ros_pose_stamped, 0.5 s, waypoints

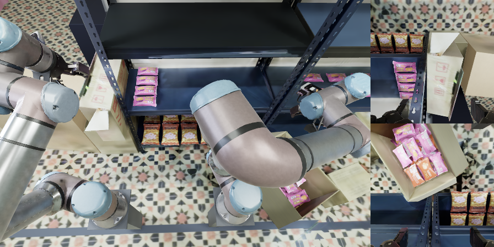R 338 -583 786, 31 -4 -95, 2 100 -4, 87. L 374 336 993, 50 1 -87, -3 100 -1, 88. Camera -147 -35 1507, 53 -3 -85, -3 -100 2
right_pose: {position: {x: 0.3385, y: -0.5834, z: 0.7855}, orientation: {x: 0.006, y: 0.988, z: -0.019, w: 0.155}}
right_gripper: {position: 0.0872}
left_pose: {position: {x: 0.3736, y: 0.3360, z: 0.9931}, orientation: {x: -0.013, y: 0.966, z: 0.001, w: 0.259}}
left_gripper: {position: 0.0876}

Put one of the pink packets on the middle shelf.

right_pose: {position: {x: 0.2603, y: -0.6476, z: 0.6750}, orientation: {x: 0.001, y: 0.993, z: -0.001, w: 0.118}}
